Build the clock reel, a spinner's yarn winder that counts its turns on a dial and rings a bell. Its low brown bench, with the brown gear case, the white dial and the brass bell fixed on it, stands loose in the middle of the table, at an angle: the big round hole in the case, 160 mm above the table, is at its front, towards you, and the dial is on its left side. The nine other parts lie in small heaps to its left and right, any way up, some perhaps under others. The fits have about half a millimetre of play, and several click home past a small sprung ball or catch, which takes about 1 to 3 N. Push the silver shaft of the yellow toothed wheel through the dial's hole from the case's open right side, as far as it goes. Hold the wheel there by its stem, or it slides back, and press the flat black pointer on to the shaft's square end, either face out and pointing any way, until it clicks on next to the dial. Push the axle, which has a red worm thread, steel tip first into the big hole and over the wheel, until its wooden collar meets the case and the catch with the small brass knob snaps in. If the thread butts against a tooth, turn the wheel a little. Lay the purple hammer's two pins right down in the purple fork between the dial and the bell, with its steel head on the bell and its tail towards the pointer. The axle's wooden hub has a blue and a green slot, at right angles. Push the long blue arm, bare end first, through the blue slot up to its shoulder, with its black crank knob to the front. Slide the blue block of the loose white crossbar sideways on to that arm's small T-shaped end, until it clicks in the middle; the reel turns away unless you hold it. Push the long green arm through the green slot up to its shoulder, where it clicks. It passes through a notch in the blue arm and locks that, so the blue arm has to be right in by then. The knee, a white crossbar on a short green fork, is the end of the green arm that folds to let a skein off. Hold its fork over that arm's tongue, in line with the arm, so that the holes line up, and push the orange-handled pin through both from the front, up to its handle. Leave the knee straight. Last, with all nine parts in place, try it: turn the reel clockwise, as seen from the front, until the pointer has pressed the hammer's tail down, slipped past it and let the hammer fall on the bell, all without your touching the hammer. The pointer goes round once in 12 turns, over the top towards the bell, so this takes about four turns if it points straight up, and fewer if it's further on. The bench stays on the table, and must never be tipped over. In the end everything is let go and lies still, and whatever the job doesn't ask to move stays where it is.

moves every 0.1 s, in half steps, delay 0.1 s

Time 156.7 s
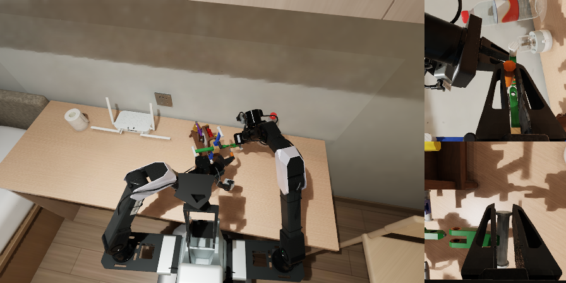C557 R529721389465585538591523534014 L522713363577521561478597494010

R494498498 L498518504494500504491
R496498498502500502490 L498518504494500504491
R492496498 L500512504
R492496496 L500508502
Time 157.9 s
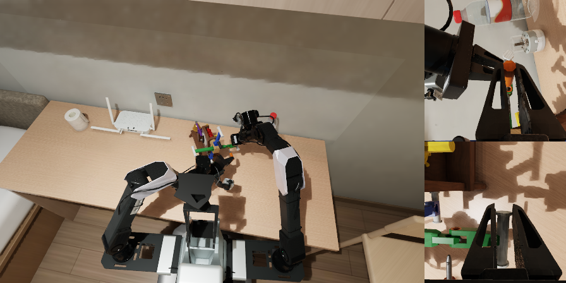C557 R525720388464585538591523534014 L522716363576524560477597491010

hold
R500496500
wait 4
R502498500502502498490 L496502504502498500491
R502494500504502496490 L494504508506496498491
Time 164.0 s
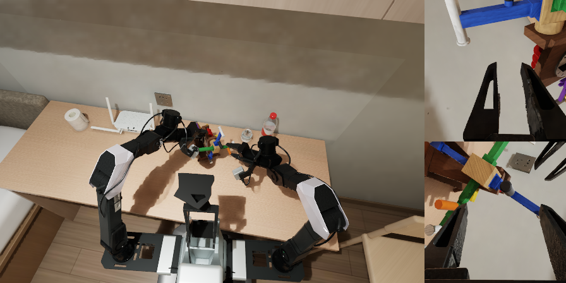C557 R516699364424536554456410498064 L490701383580551531449586492022

R496496502532490489500 L417612534474528493500
R500498502516496495500 L431580525480516493500
R500498504506500500500 L449556520486508495500
R500496504 L476528507492504496500
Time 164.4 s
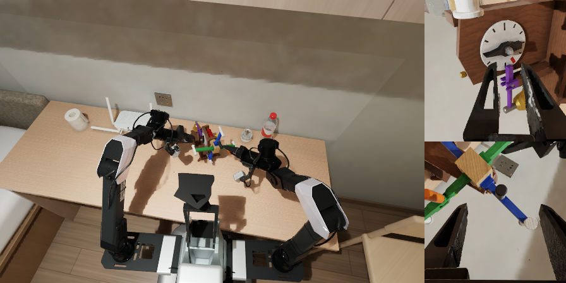C557 R516699363422532554453413484064 L477717388586550512451587489022

R502496504 L492510504
R502498504
R502496504 L504496498
R502498504 L504498496
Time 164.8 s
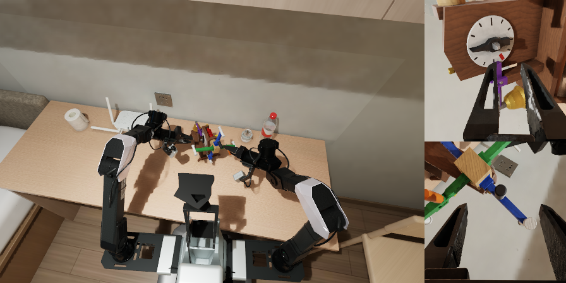C557 R516698363422532554453413483064 L476718388586550512452587488022

L504498496
L502498498
hold
hold
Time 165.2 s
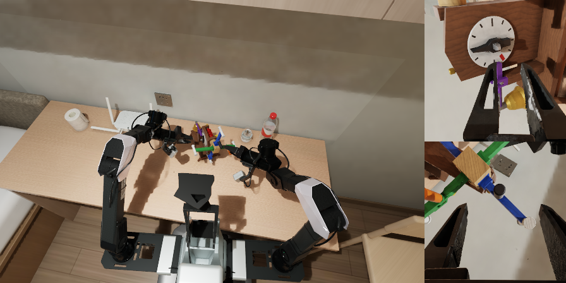C557 R516698364422531554453413483064 L476717388586549511452587488022

hold
R487506515500502500466
R473512527502502502466
R467518528500502502479
R469518523
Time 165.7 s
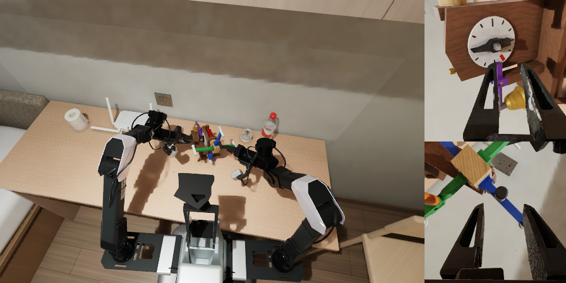C557 R512701367423531556453414483030 L476717388586549511452587488022

R475510517
R479506515
R484504509
R488504507
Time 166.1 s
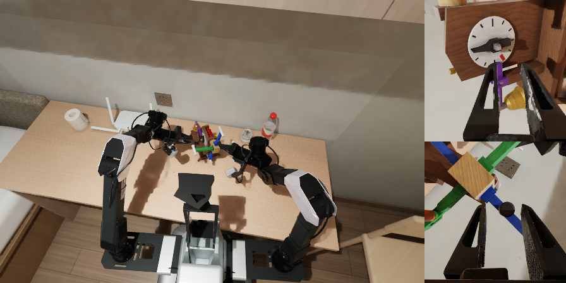C557 R508702370423531556453414483030 L476717388586549511452587488022

R492502502
R496500502
hold
hold
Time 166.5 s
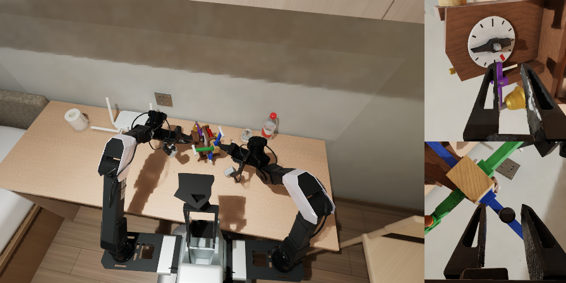C557 R508702370423531556453413483030 L476717388586549511452587488022

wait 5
R500500500500498500470
R500500500500498500470
R500502500500500500485
R500502500500500500489
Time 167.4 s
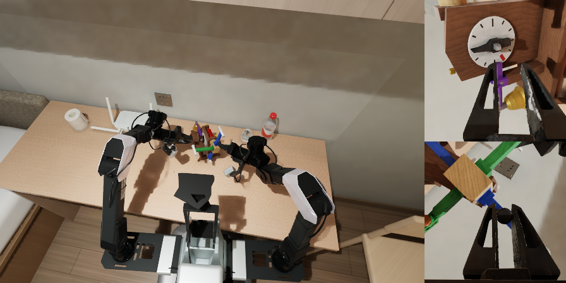C557 R508702371423531556453413483012 L476717388586549511452587488022

R500502500500500500489
R500502500500500500489
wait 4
R514504505
R530508509
R547534514
R553556518
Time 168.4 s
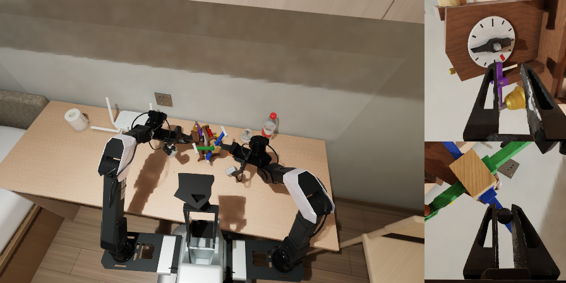C557 R511704372422529555454413481012 L476717388586549511452587488022

R535580510
R514594503
R482592491
R459584484
